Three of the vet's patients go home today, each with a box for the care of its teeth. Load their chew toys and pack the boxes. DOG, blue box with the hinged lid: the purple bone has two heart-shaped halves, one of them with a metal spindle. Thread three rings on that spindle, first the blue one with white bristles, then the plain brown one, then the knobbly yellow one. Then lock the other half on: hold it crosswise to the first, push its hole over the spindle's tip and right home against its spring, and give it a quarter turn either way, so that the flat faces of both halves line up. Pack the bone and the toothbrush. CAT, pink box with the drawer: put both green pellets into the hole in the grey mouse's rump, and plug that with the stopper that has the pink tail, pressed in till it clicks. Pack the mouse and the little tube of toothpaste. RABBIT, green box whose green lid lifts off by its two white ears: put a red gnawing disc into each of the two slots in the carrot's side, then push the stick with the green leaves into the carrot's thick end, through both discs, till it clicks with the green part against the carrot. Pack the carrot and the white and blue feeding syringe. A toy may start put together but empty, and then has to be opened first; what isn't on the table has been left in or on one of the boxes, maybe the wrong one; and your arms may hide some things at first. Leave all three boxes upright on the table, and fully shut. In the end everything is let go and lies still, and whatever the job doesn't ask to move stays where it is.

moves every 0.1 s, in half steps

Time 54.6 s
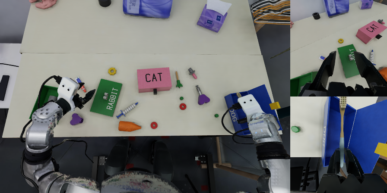C574 R614653277542587525583451529010e583597227 L456638300544556570585500447044e430626230

R526494501504516495490
R524492500504514495490
R523492502506514496490
R522492501505514498490
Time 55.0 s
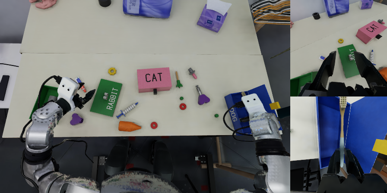C574 R617654277546586523583449522010e582598229 L456638300544556570585500447044e430626230

R521494503503514497490
R514494502503508499490
R510490502
R508486502
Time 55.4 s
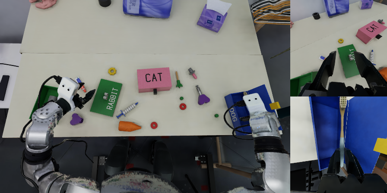C574 R618654277547586521584449519010e581599230 L456638300544556570585500447044e430626230

R508488502
R507488503
R507488503
R505490503
